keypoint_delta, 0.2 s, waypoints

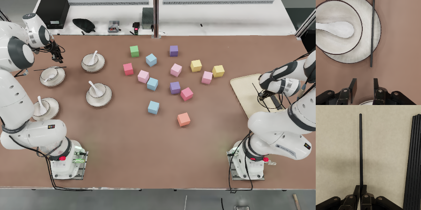R 714 1081 599, -1 100 0, 97 1 25, 6. L -681 992 865, 1 100 1, -17 -1 98, 30. Camera 1119, 0 89 45, 100 0 0

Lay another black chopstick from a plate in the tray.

R503512516507501500497500497 L494513511498501501498500492
